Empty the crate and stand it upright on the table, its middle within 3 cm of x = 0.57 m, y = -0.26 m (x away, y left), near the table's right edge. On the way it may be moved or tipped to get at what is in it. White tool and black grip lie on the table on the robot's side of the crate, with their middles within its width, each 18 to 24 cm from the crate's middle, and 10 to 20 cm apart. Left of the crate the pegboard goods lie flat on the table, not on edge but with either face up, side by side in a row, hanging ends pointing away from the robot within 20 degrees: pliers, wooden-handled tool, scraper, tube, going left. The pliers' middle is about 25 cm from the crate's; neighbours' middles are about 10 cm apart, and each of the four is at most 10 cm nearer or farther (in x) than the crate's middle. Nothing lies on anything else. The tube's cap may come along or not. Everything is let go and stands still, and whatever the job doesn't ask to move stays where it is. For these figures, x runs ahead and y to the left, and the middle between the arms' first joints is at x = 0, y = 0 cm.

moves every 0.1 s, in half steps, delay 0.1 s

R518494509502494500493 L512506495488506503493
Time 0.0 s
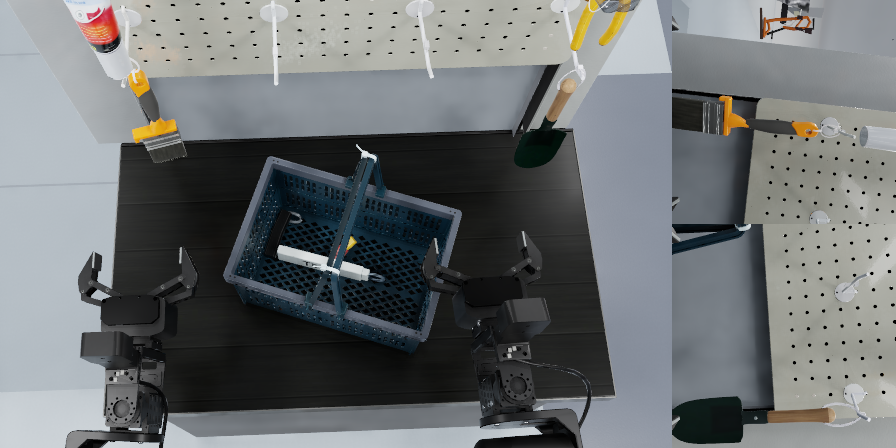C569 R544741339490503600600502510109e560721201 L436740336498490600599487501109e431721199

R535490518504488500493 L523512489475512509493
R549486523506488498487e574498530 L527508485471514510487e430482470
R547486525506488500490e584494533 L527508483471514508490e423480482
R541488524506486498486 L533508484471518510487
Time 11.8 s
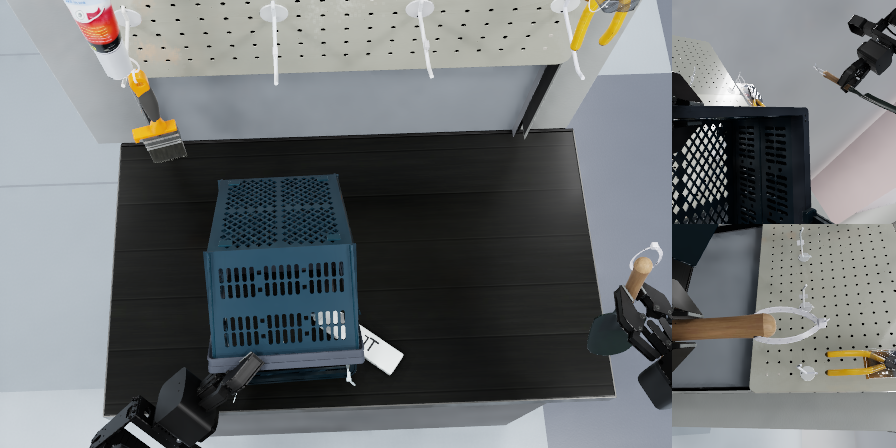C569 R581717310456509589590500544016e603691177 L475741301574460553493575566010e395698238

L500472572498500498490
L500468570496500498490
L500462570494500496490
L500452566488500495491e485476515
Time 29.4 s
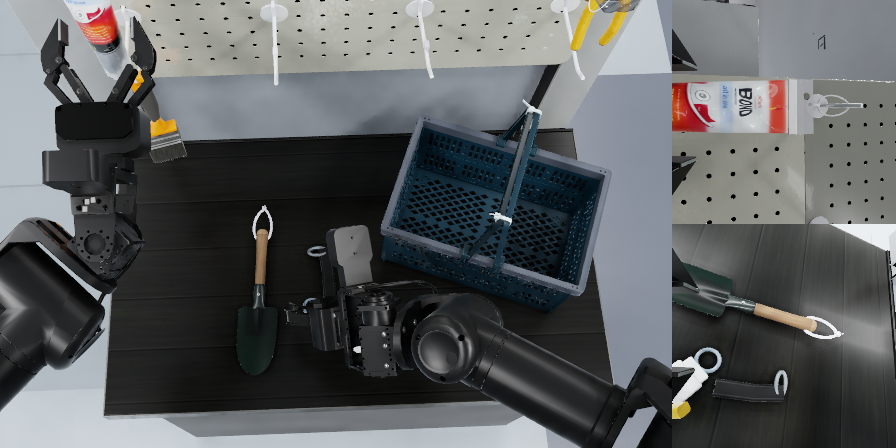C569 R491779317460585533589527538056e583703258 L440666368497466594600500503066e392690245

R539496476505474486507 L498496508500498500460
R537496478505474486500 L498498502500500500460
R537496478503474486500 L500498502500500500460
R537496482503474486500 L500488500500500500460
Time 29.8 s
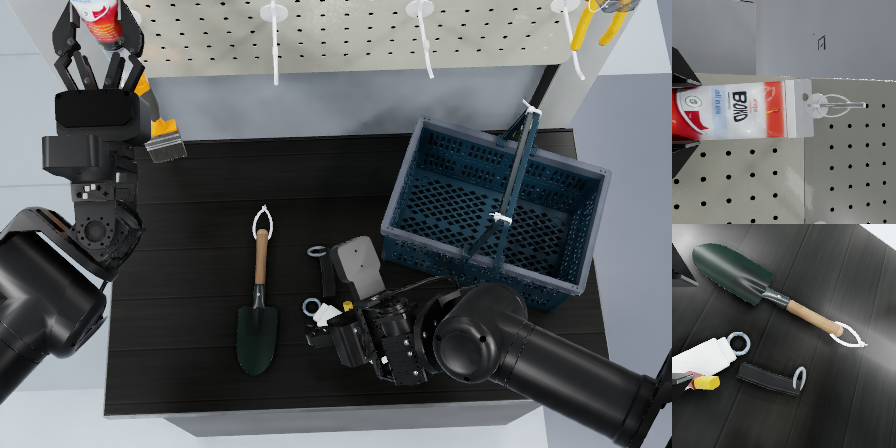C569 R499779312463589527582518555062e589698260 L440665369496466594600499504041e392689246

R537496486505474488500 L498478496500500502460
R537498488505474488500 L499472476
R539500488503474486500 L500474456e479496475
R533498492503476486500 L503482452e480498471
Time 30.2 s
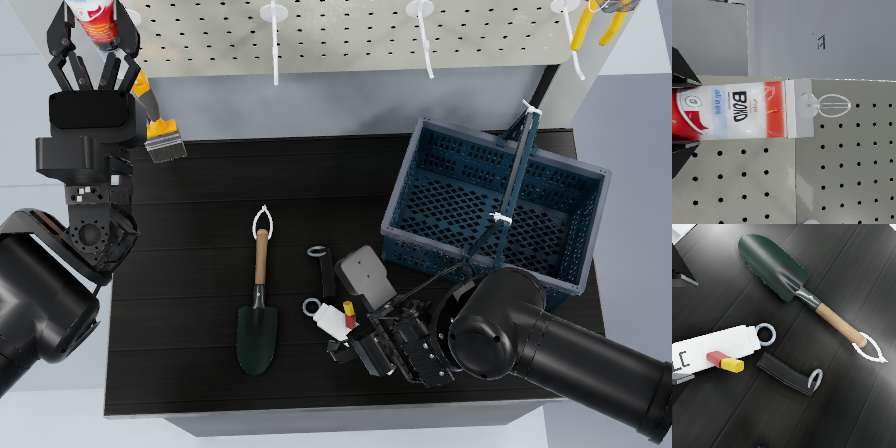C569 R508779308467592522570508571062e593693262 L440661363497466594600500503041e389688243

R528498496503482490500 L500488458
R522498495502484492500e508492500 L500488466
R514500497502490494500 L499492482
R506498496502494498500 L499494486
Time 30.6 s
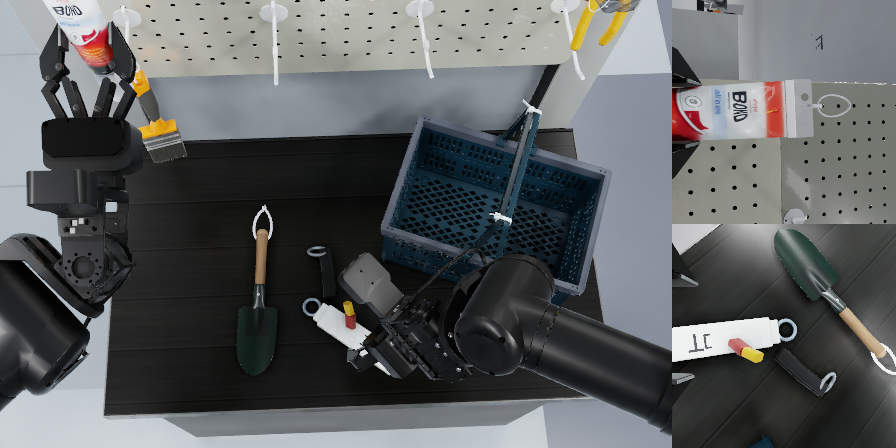C569 R511778308469593521563503578062e595691263 L440659357497466594600500503041e386687239

R512502493500492496500 L499494484
R514502493500492496500 L501494482
R510498499500492496500 L501494486
R510500497500494496500 L499494486
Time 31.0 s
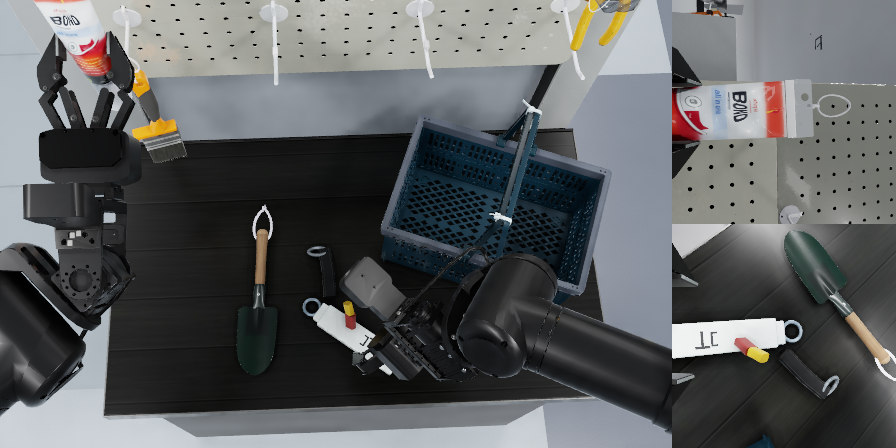C569 R514779306470594519559502581062e595690263 L440659355497466594600500503041e385686238

R510500499502494496500 L499494486
R510500497500492496500 L499494486
R506500498 L500496492
hold
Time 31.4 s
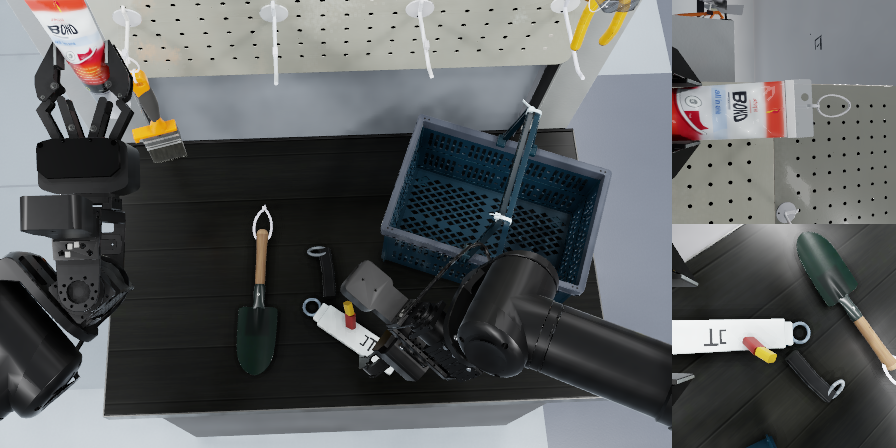C569 R515779306472594518556500583062e595689264 L440658352497466594600500503041e383685236

hold
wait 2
R494522506 L491518483492498500490
R485542511500502500500 L482540467482500499490
R477552511 L478552461476500499490
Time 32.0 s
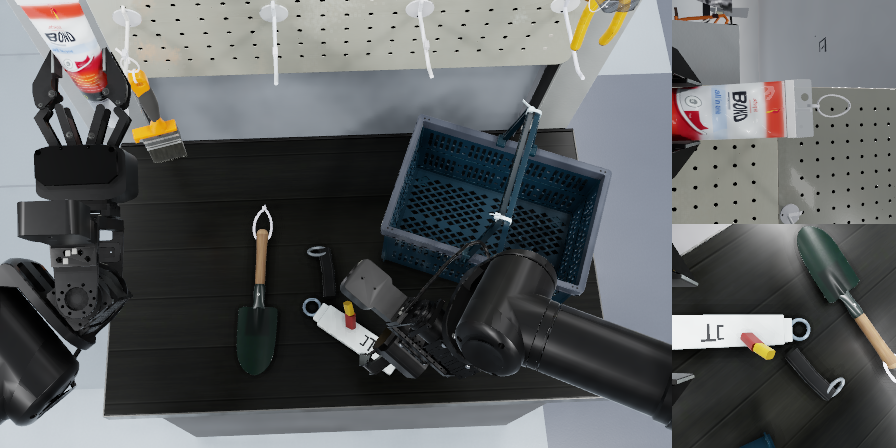C569 R514782308472594519556500583062e593691265 L439662349497472596600500504041e381683233

R478556507 L476552461476500501490
R482552505 L478550459476500501490
R486546503498502500500 L476550461476500501490
R488542503500502500494 L480552463476500501490
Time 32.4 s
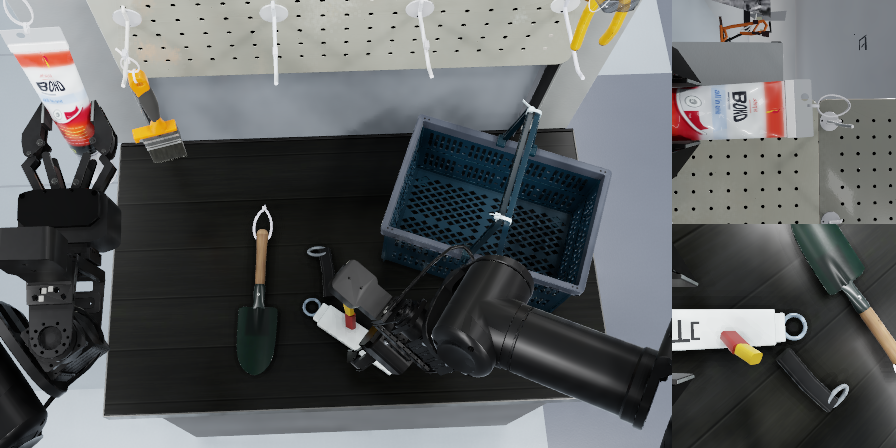C569 R511792311472594519557500582062e587694266 L434673341496490599600500504041e375676225

R486542503500502500494 L480552463476500501490
R492526498498500500460 L482554465476500501490
R496510496498500500460 L482556469476500499490
R498502500500500500460 L485558473474500499490
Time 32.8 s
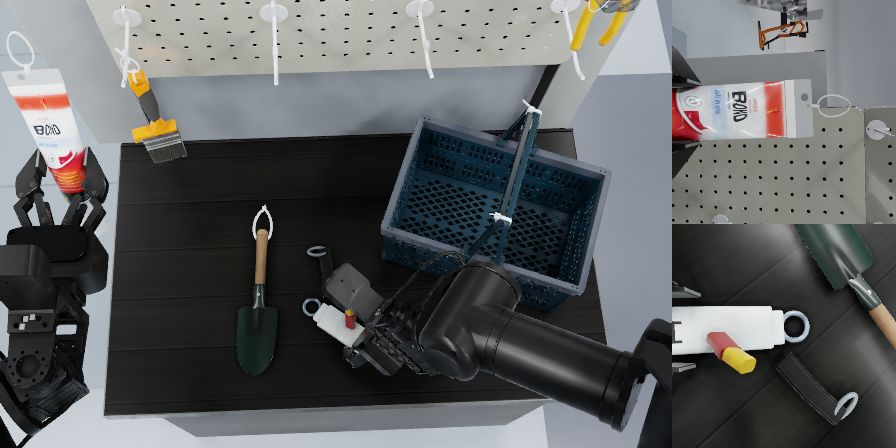C569 R509797311472594519557500582036e583697266 L430686334496511599600499504041e370668219

R498502500500500500465 L487560475474500501490
R498502498500500500465 L489562479474502501490
R500502498500500500465 L491564481474502501490
R500472492 L491560487476500501490
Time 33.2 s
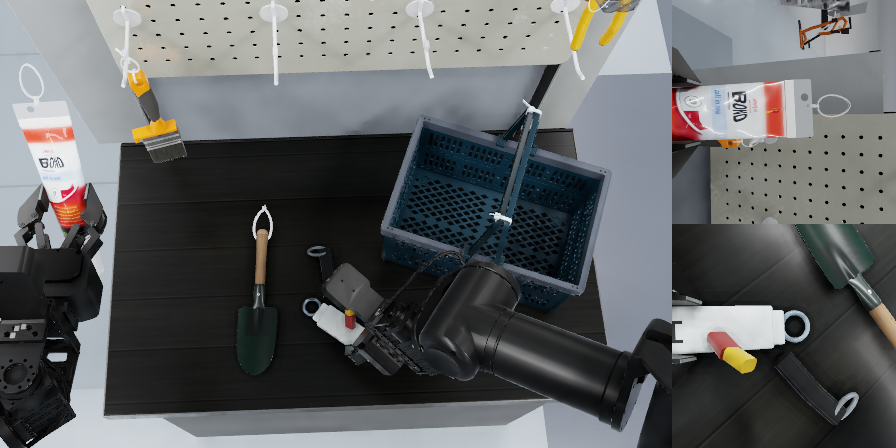C569 R509797311472594519557500582036e584696266 L428697330496527596600500504041e369664217

R499442488 L495558490476500499490
R496444498 L494540496484500499490
R496470506 L496544498482500499490
R500492502e502506494 L496562496474500499490
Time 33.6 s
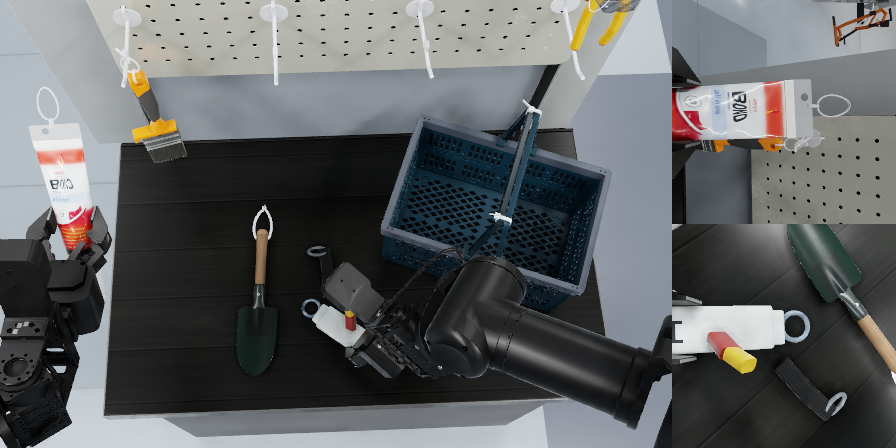C569 R509789309472594519556500583036e587695265 L427710328497544590600500503041e369665218

Re500508494 L496564498474500501490
R496500498 L494564500474498501490
R496500498 L496566500474498499490
L496564500474500499490
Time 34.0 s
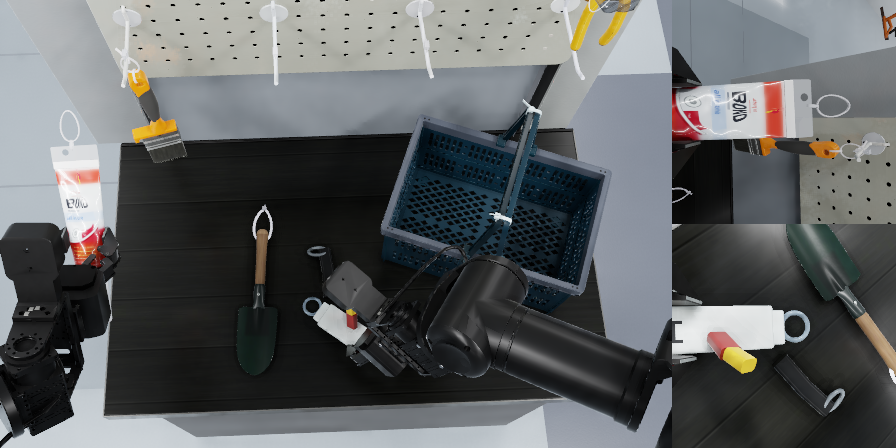C569 R509789309472594519557500582036e587695265 L426722327497559580600500504041e371668221

L496564498472500498490
L494564500474500499490e517536519
L494564500474500499490e519538521
L496568498472498498490
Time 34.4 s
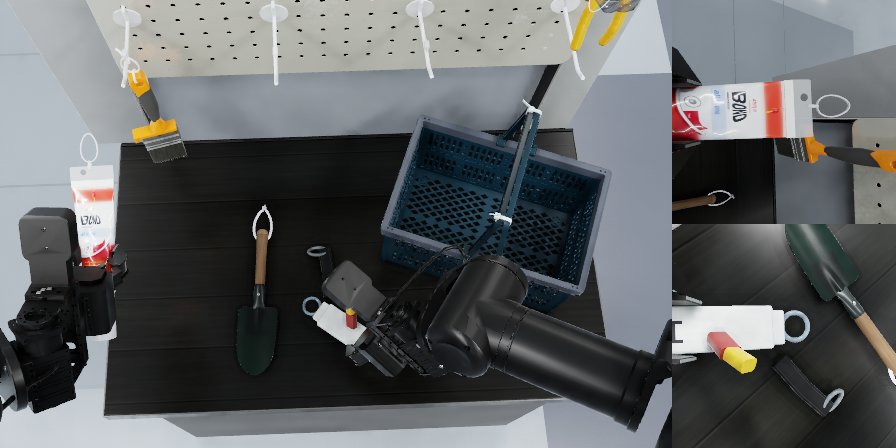C569 R509789309472594519557500582036e587695265 L425738325498577564600500503041e374675226

L496566500474498499490
L496564500474498499490
L498538500484500499490
L498532502486500499490
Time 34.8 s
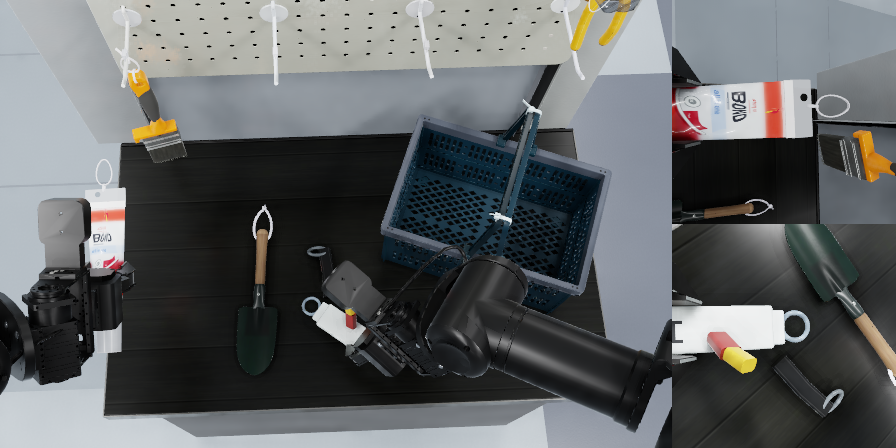C569 R509789309472594519557500582036e587695265 L425748325498585553600500504041e378680230

L498540498482500499490
L498542498484500499490
L500522502492500500490
L500518500492500500490
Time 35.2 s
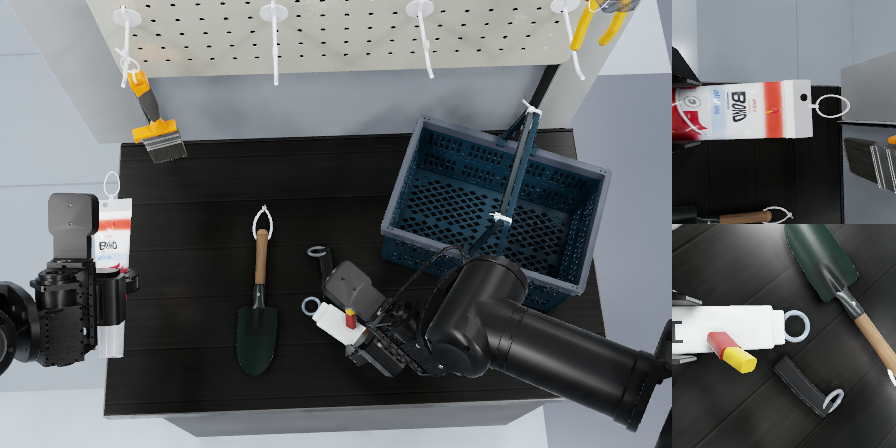C569 R509789309472594519557500582036e587695265 L424755324498590544600500503041e381682234

L500522498490500499490
L498522500490498499490
L500518500492498500490
L500516500494500500490
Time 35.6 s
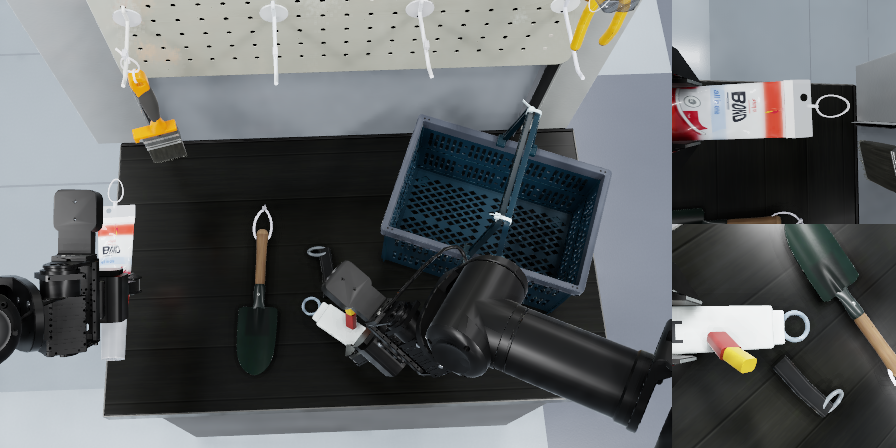C569 R509789309472594519557500582036e587695265 L424759324498592539600500504041e382683237

L500516498494500500490
L500514500494500500490
L500514500494500500490
L500508500
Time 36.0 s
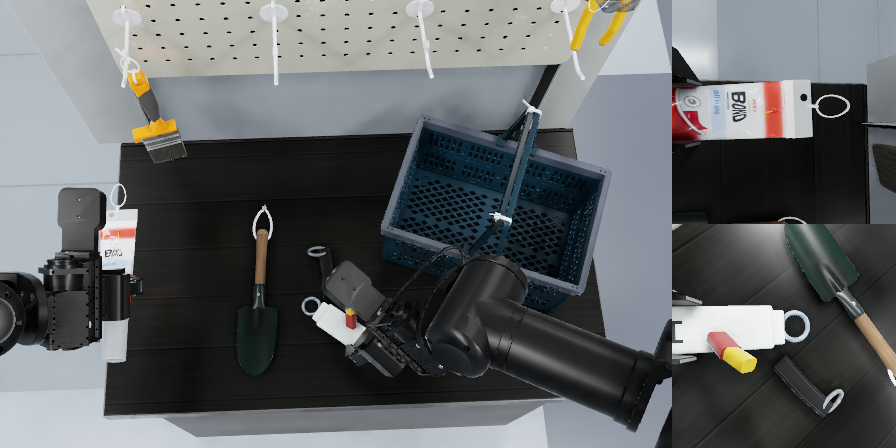C569 R509789309472594519557500582036e587695265 L424762324498594535600501504041e384684238

hold
hold
hold
R527498489 L502528502
R551498481 L500554504
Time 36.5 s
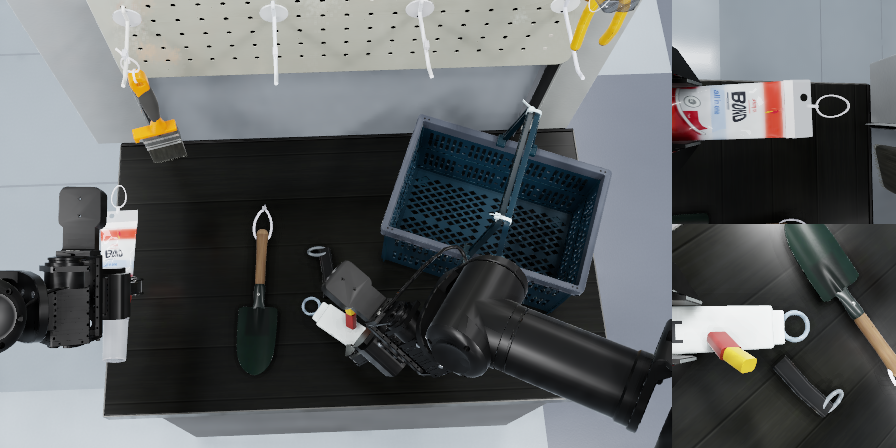C569 R512788308472594519556500583036e591694263 L424765325498594535600500504041e385686239

R571502480 L500566500
R569502476 L500568498
R569504476 L502568500
R569506478 L500568500
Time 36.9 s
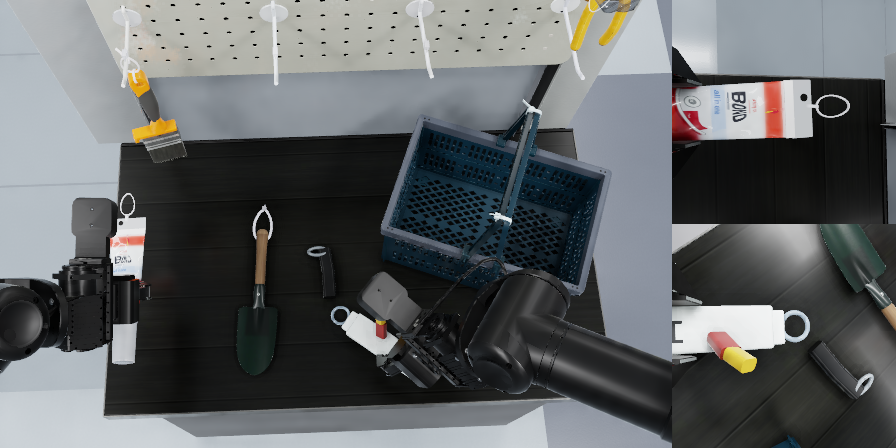C569 R523788304472594519557500582036e599691259 L424777325498594535600500504041e389689241

R569508482 L500568500
R571510482 L500566500
R557524487 L500564500
R541538488 L500564502
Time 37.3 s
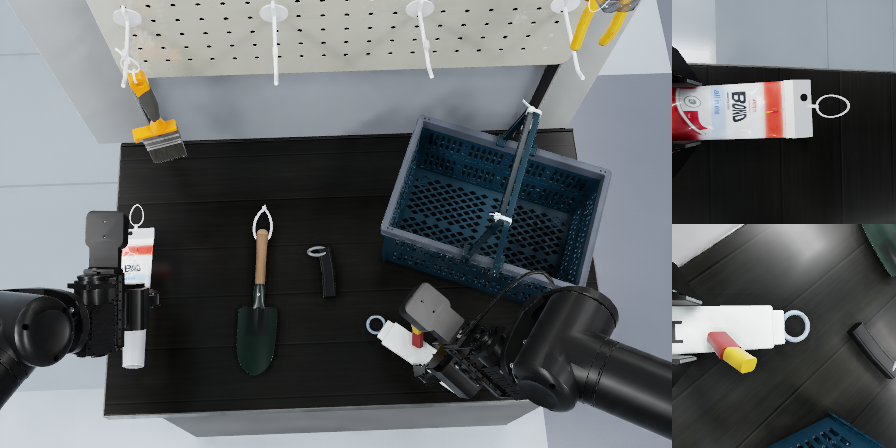C569 R536791302471594520556500583036e606688254 L424791326499594535600500504041e394694243

R521542491 L500554500
R512542493 L500542496
R502526496500502500522e490518491 L500522498500500500523
R502510496498500500522e496510492 L498510498500500500523
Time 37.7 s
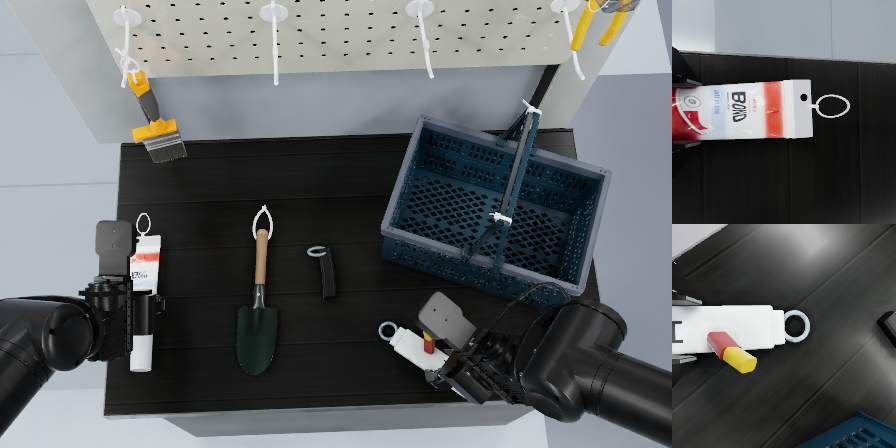C569 R538797301472594520557500582038e606689253 L424798327499594534600500504043e398696244

R502502498498500500519 L498504498500500500520
R504500502500502498507 L498502498500500500508
R512466495 L501466486
R517430489 L499432476
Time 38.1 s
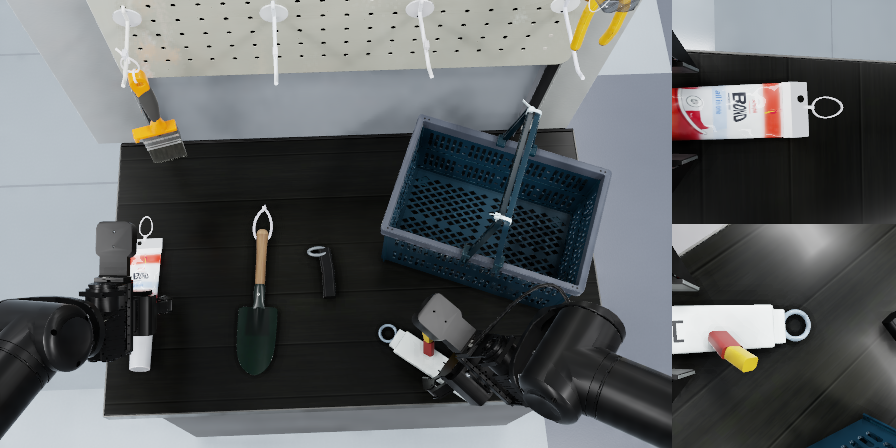C569 R538795299472594518557501582057e608688251 L425796325499594534600500504063e396695243

R524412493 L497416476
R524410495 L497416476
R518448501 L499450486e481492479
R510484507 L498486496e499504490
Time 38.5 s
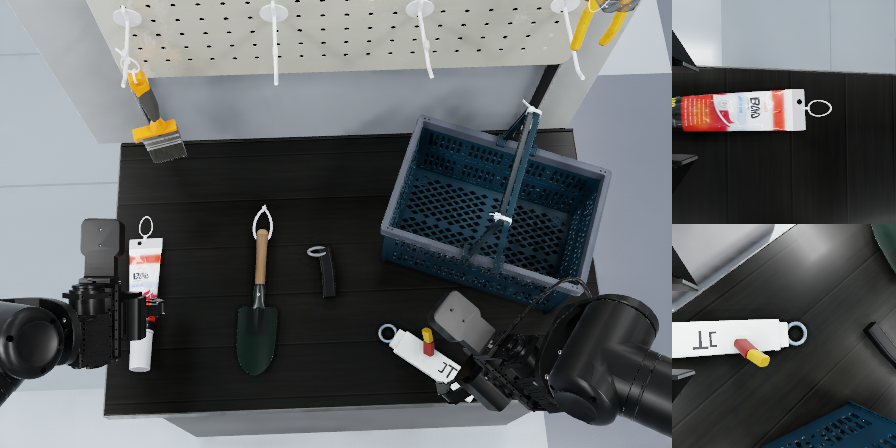C569 R542780298472594519557500582057e614681249 L424780322499594535600500504063e389691238

R504498502 L502504494
L502502496
hold
hold
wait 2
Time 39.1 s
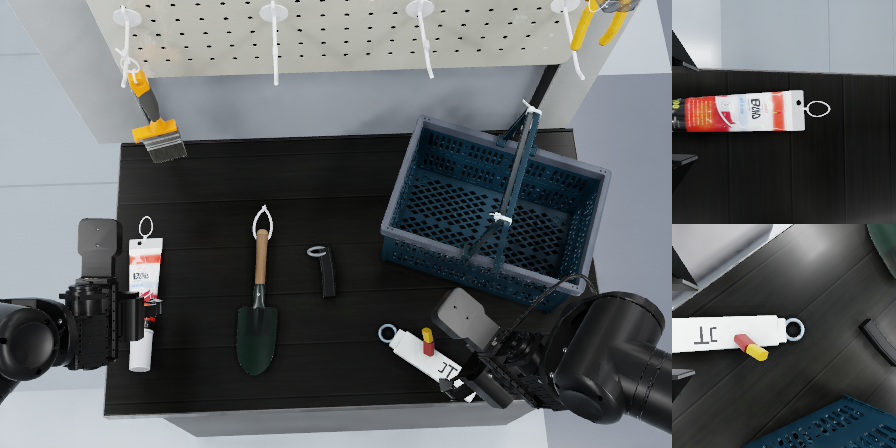C569 R542779298472594519557500582057e614681249 L424780321499594535600500504063e388691236

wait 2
R481500511500510500500 L508474506516500501500
R463500524500520500500 L517448511530500502500
R450498531502524502496 L522442505534500502500
R452500531500524502500 L522444503534502502500
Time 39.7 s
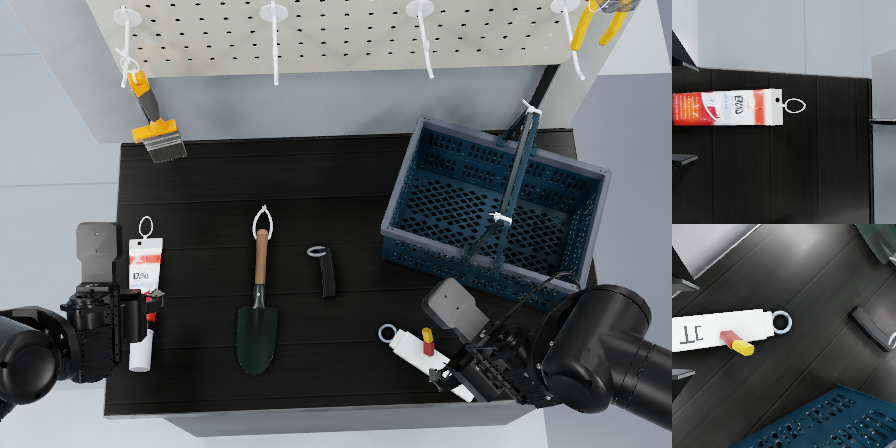C569 R537779302476594523567499574056e610684252 L427771324497586551600500504063e385690231

R450500529500524502495 L524444503534502500500
R450498531500526502500 L522444507536500500500
R450500529500526502495 L522446509536500500500
R450500531500524502500 L521450511534500502500
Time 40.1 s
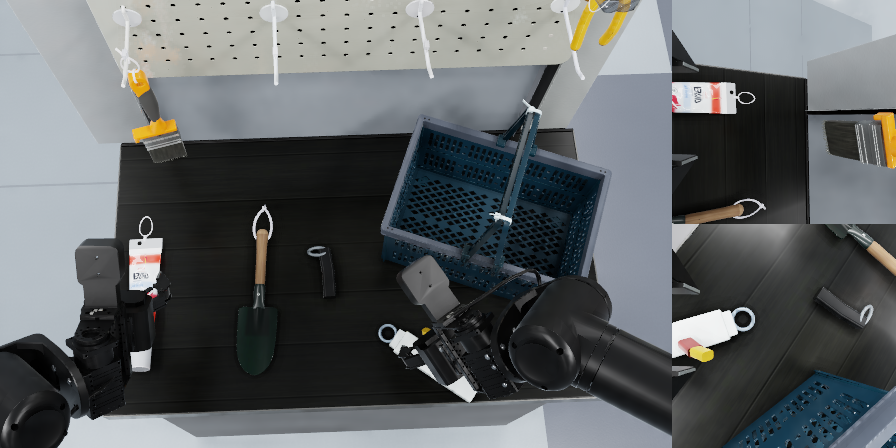C569 R527778309481594528581499559050e602692255 L432757328497566575600500504063e382690223

R450500529500524502495 L519454517532500502500
R452500529500526502500 L521458521532502500500
R450502529500524502500 L518460529534502500500
R450502529500524502500 L518464531534500500500
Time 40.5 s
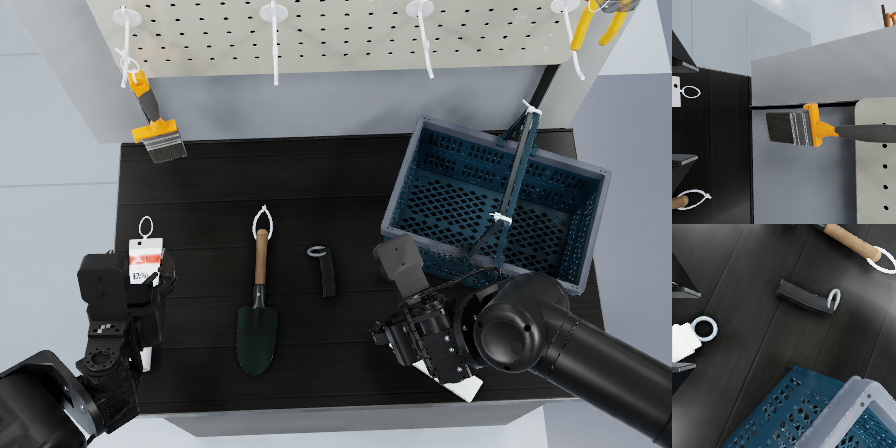C569 R517778316486594531590499543047e592697258 L435745334496543590600500504063e384694221

R450502529498526502500 L514470537534500500494
R452502529498526502500 L514472541534500500494
R450502529500524502500e440530503 L510472543534500502493
R450502527500524502500e438528501 L514470545534500502500
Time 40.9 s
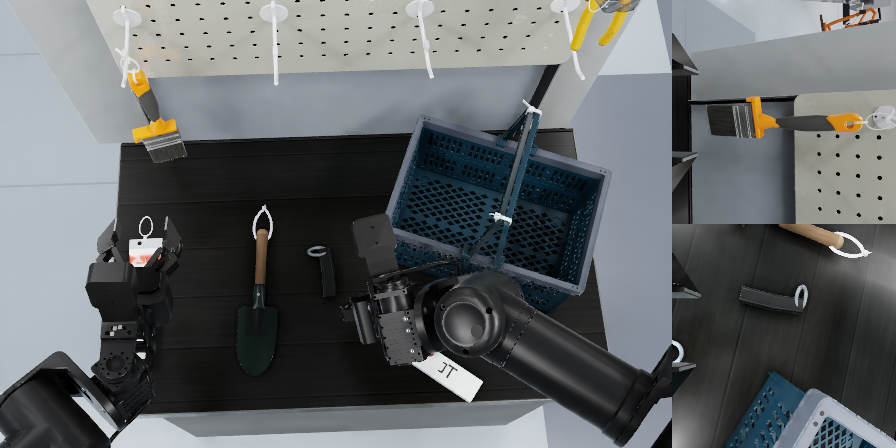C569 R510778322491594533596499528047e583702260 L437738342496521598600500504058e390699222

R455504523498524502500 L510472545530500502495e547540515
R463504522498520502500 L510476539526500499500e545534515
R469502518500516502500 L502482532522498499500
R481500511500508502500 L503492518512500501500
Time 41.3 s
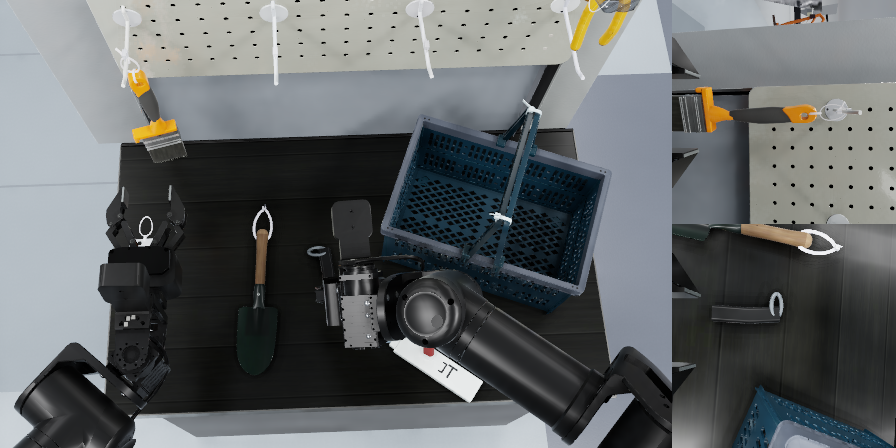C569 R502779326495594533599500514047e573705261 L439733349496501600600500504053e398705225

R485498511500506500500 L501490516510500501500
R487500513500508500500 L503488518512500501500
R483498511502508502500 L503488518510500501500
R487500511502508500500 L501490514508500500500
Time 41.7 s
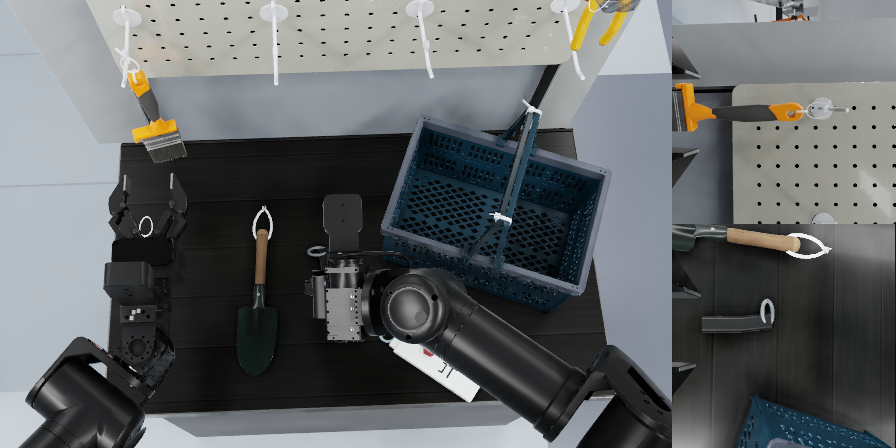C569 R499779328497594534600500510047e569706262 L440731352496494600600500504053e402708227

R487500509500508500500 L501488514510500501500
R488500507500506500500 L503490514510500501500
R489498509500506500500 L503490514508500500500
R492500508 L501492512506500502500
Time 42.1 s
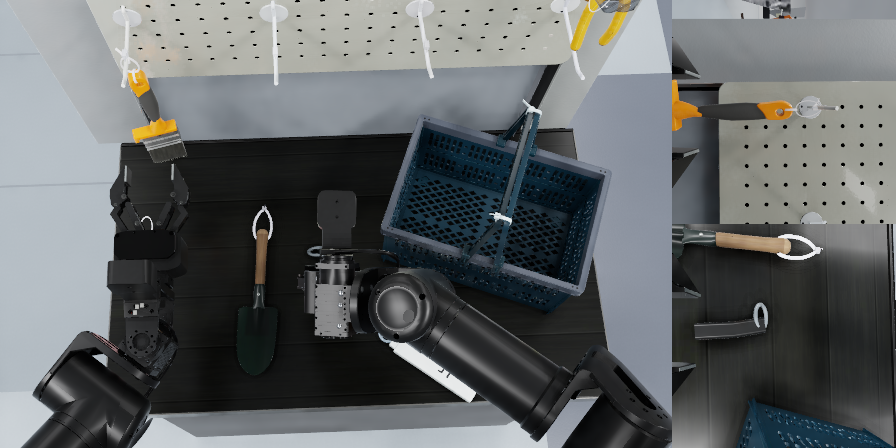C569 R497779330499594534600499505047e566706262 L440729355496487599600500504053e405709230

R496498506 L500496506
R498498504
hold
hold
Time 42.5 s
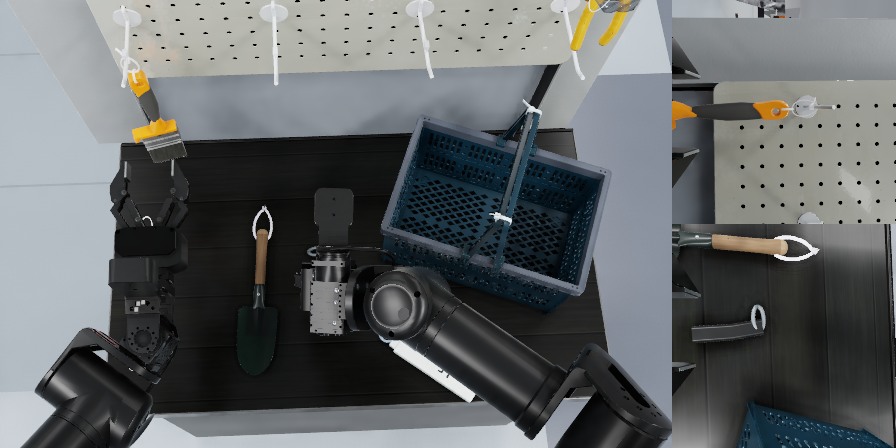C569 R496779331498594534600500505047e563705263 L440728356496486599600500504053e407709232

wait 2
R499522512500498502500 L501494524
R501544522500494502500 L499492548
R503554520500490498500 L497488560
R501552520500490498500 L497490560
R499546516498494498500 L497490554500498500493
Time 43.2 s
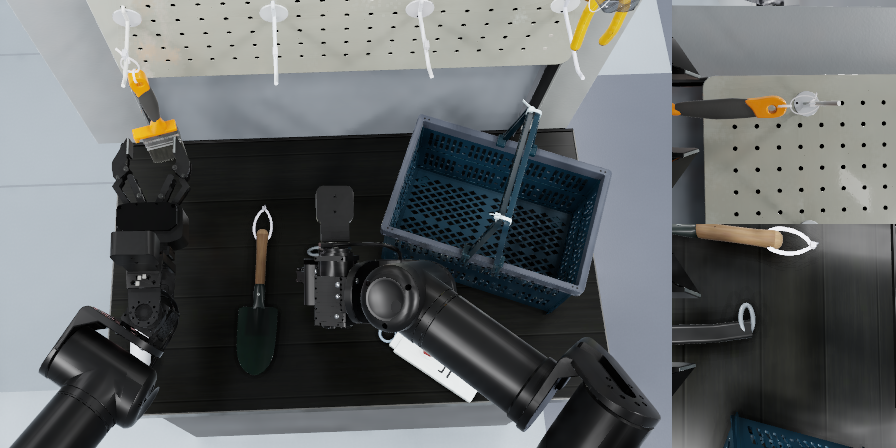C569 R496788335495594534599501510047e560704265 L440727366497486599600500503053e411709237

R501542514 L495490548500498498493
R497540512500498498493 L496492544500500498491
R499538512500498498493 L496492540500500500495
R500522506500498500460 L497494524500498500460
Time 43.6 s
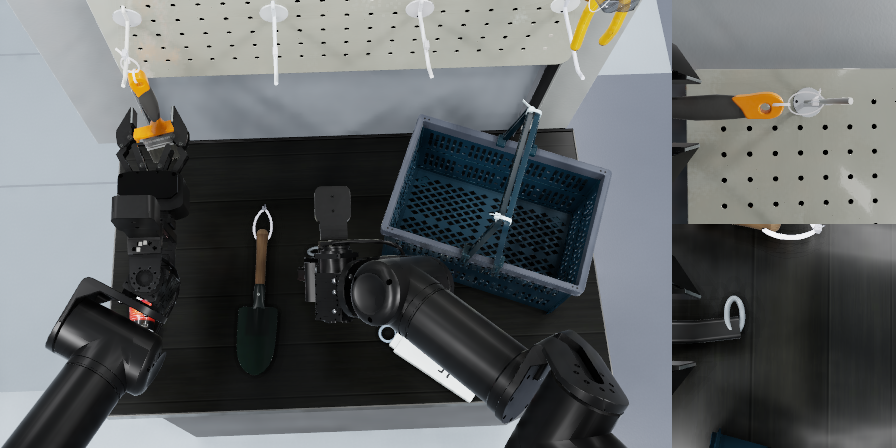C569 R496797338495594533599501512035e553702267 L440726375497486599600500504038e416708244

R500504502500500498460 L498496508500498500460
R500500500500500498471 L500500502500500500468
R498500498500500500481 L500502500500500500480
R500474494500500500481 L500490496500500500480
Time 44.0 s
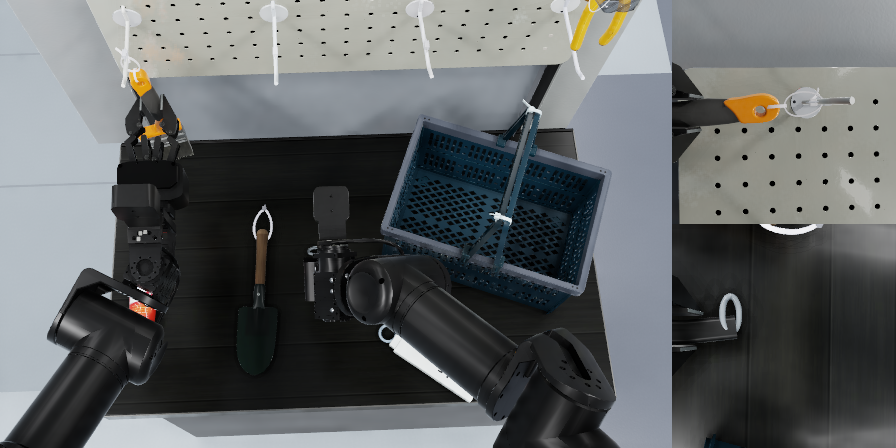C569 R496797338496594534599500512020e553702268 L440725376496486599600500504021e416707245

R501448490500500500481e550496507 L500478494500500500480
R500438492e554492507 L500478472
R504438496 L501486452
R498460496 L502498462
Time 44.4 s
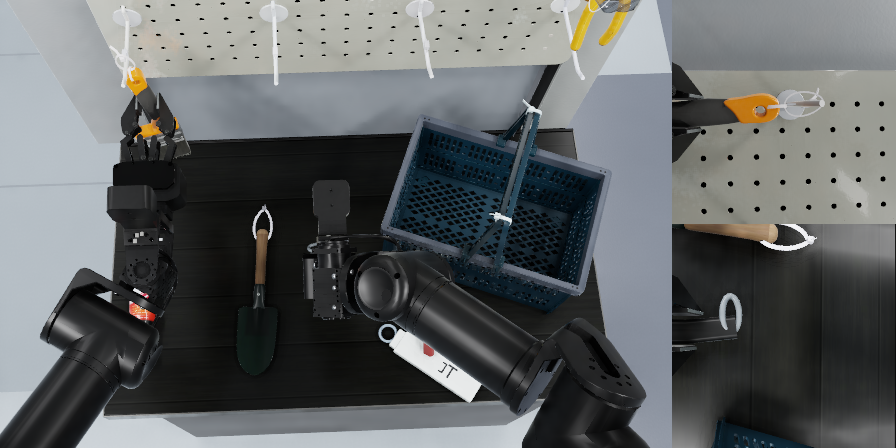C569 R496785337497594533599499511020e559701268 L439721371495485599600500505021e411707242

R498486498 L506500466
L504494462
L504496460
L503500476
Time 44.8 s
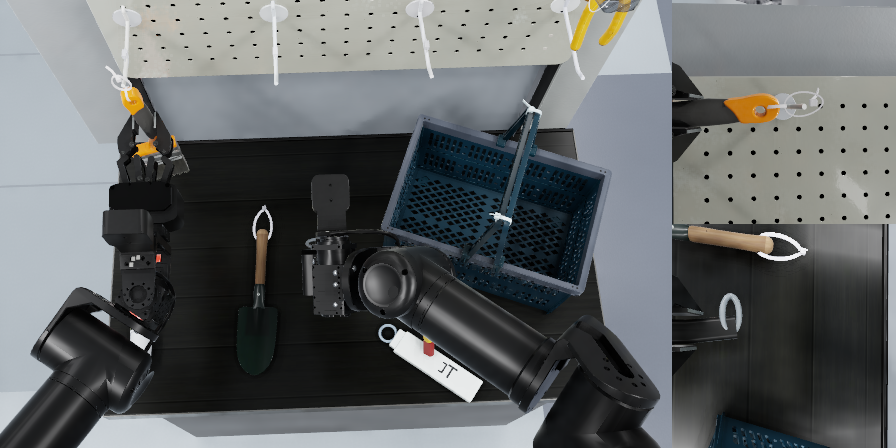C569 R496783337496594534599500511020e561701268 L440719364496485599600500504021e406707236

L503502480
L501498480
L503500480
L503500482e495504482
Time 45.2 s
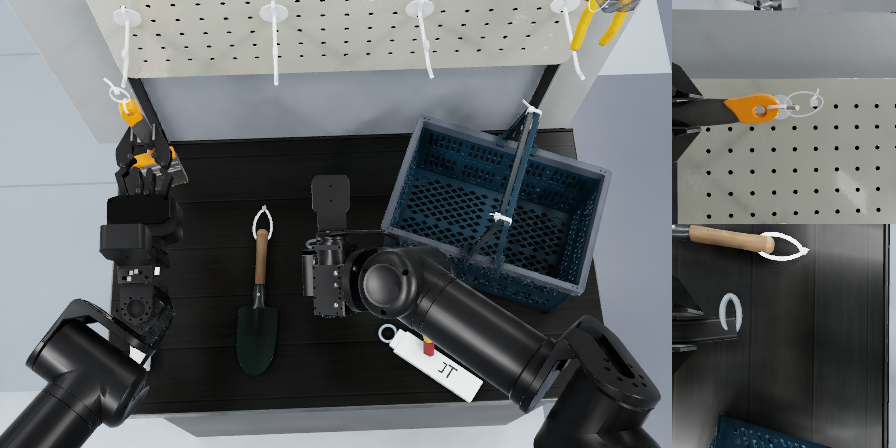C569 R496784336496594534599500511020e561701269 L440718361496485599600500504021e404707233

Re506492508 L503500482e497504482
Re506490508 L499498484
R502498506 L499496484
R500498506 L499498490
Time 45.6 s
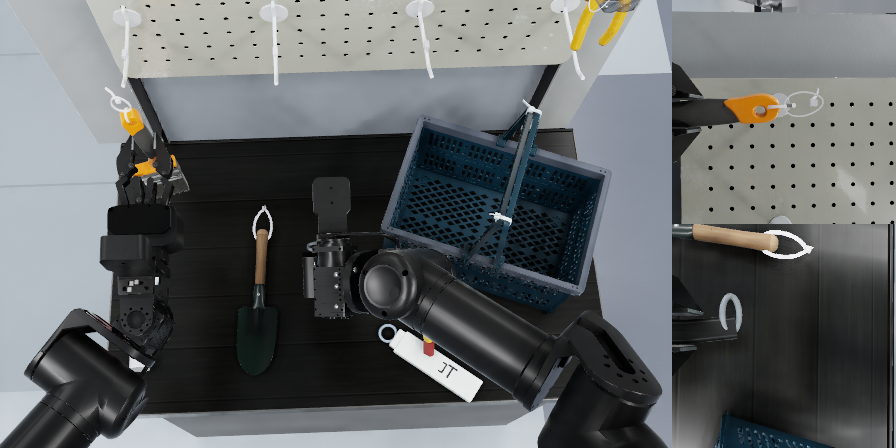C569 R496784336496594533599500511020e562700269 L440718358496486599600500504021e403707231

R500498504 L500500496
hold
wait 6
R521496483 L505516488484500499490
R544494464 L511532475470500498490
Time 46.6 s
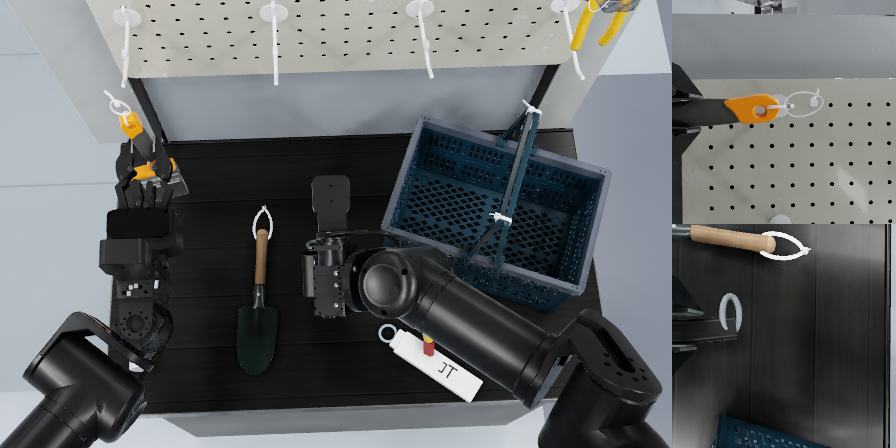C569 R499782335496594534599500512020e567700268 L441721356495494600600500505021e400705229

R557498453 L518534469466502498490
R555496451 L520536469464502498490
R553494453 L520534469466502500490
R555494453 L518532471466502498490
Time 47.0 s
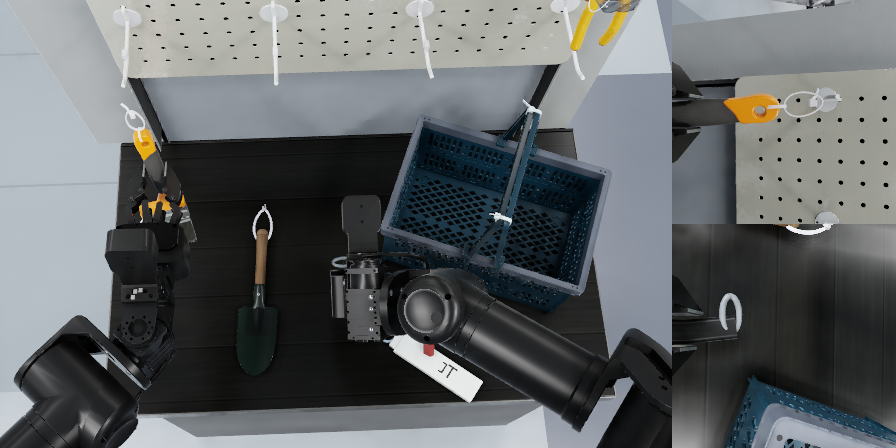C569 R510781326496594534599500512020e580701262 L444730349496522598600500504021e395702227

R555496455 L516532473466500498490
R557496457 L515526475468500498490
R558496459 L517530477468502498490
R560498461 L513534481468502498490
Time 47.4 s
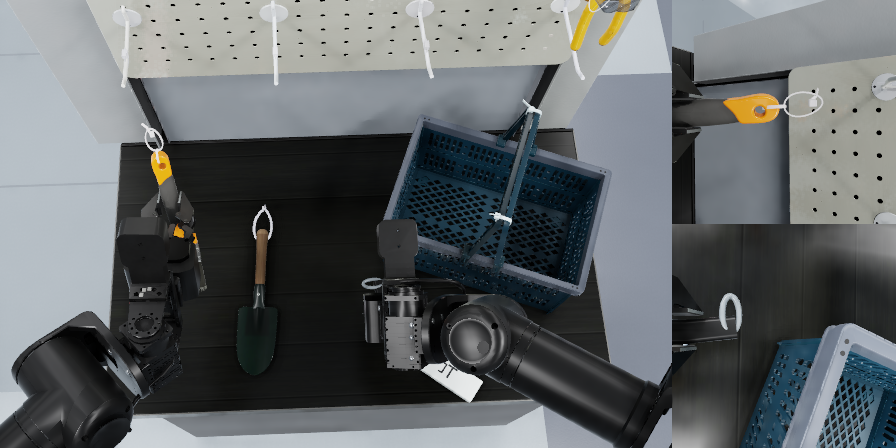C569 R520780318496594534599500512020e591700256 L447737344497544590600500504021e393701228

R560498465 L509540484470500498490
R562500469 L511542489470500498490
R564500474 L508550492470500498490
R565502476e546482461 L504550496472500500490
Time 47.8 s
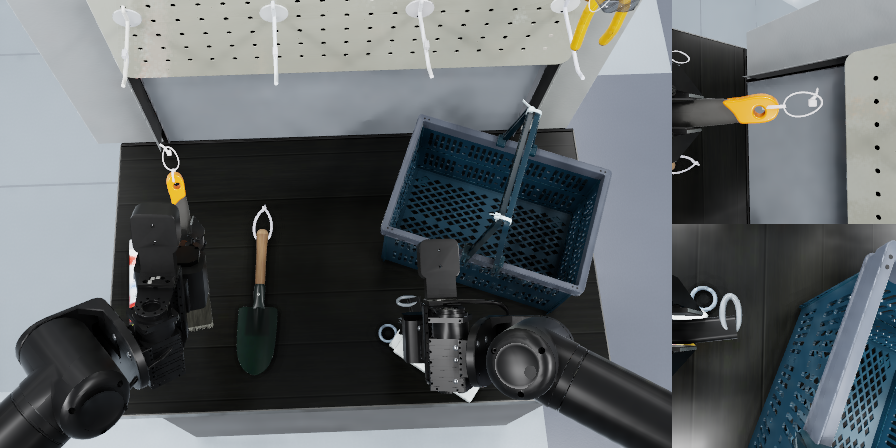C569 R533780312496594534599500512020e602696249 L449748340498563577600500503021e395700233

R567502480e542480462 L502558498470500500490e528512528
R569504478 L504560500472498498490e532512530
R571504480 L504562502472498496490
R569504482 L502566502472500498490
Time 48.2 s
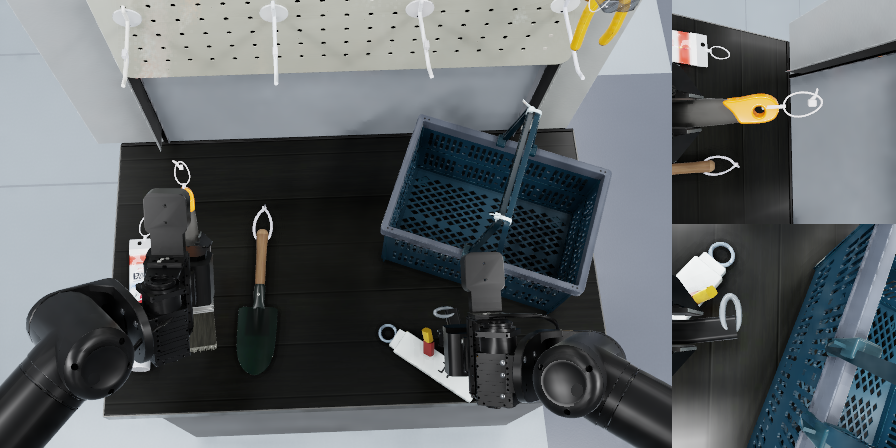C569 R546781308496594534599500512020e610691243 L449761338498579562600500504021e401702239

R569504482 L502566502472500498490
R569504482 L504566500472500498490
R567508482 L504566500472500498490
R565512484 L506566500470500498490
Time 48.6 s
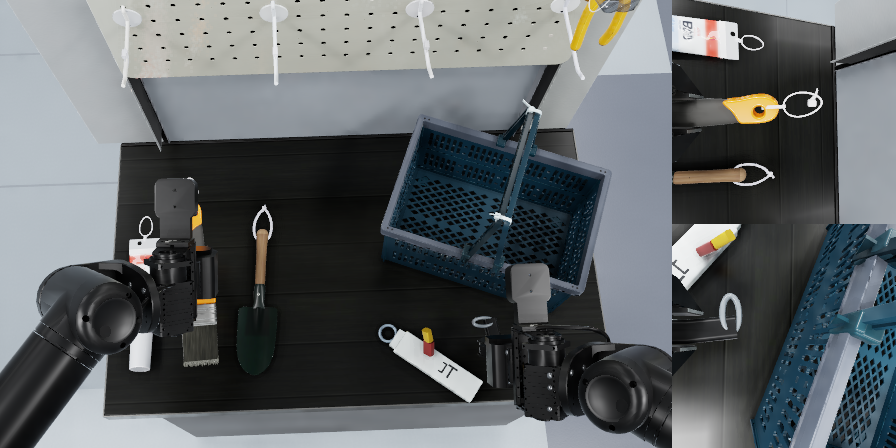C569 R560782305496594534599500512020e617684239 L449775338498590544600500504021e408701247

R555526485 L504566502472500498490
R551540489 L504564504476500499490
R541554488 L502562504486500501490
R537560490 L502560508
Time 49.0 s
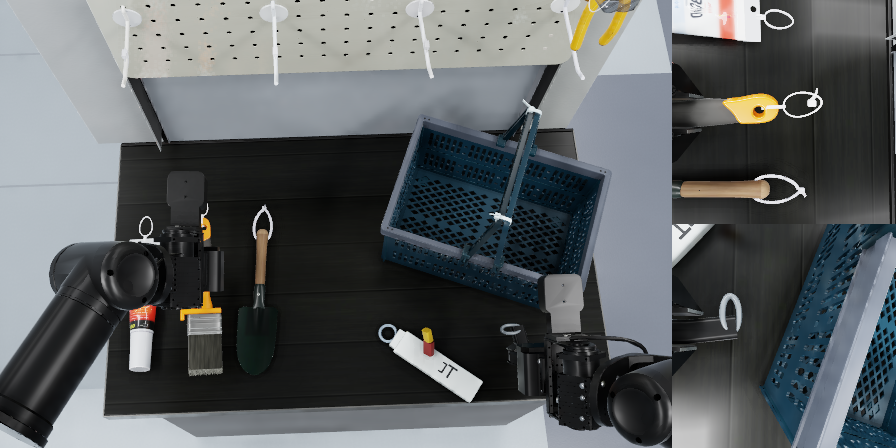C569 R571790304496594534599500512020e618683236 L449791338499596529600500503021e418699256

R517556491 L502552504
R504548492 L502544500
R498526494498500500522 L502524500498500500523
R498510494498500500522 L500508498498500502523
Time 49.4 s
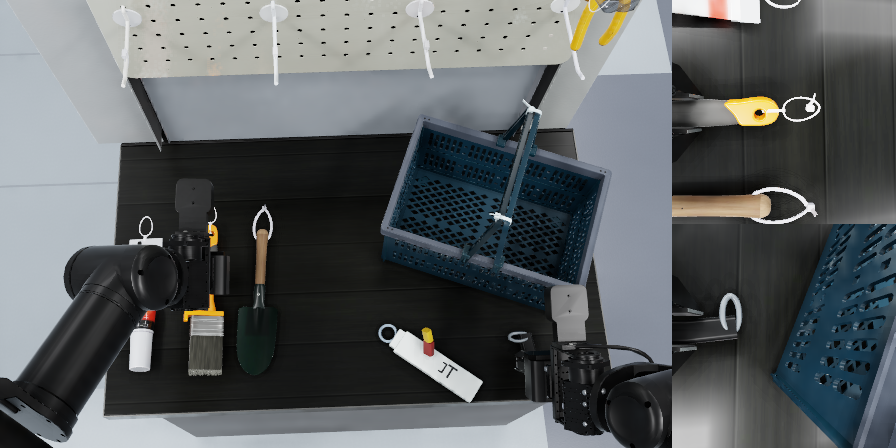C569 R572797303496594534599500511029e617686236 L450798339499596528600500504030e422699259

R500502496500500500518 L500500500500500502519
R498502496500500500506 L502500498500500500507
R499466486 L503464490
R499430476 L501430482
